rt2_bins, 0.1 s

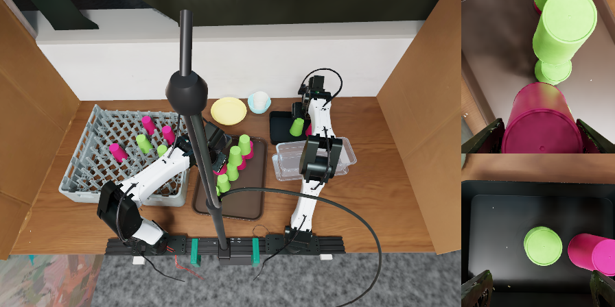R 520 -337 160, 47 -3 -88, -5 -100 1, 66. L 276 24 191, 34 -27 -90, -57 -82 3, 47. Camera -180 -34 1010, 51 1 -86, 0 -100 -2

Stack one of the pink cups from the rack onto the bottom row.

0 128 128 122 129 131 128 66 126 126 125 129 129 126 154
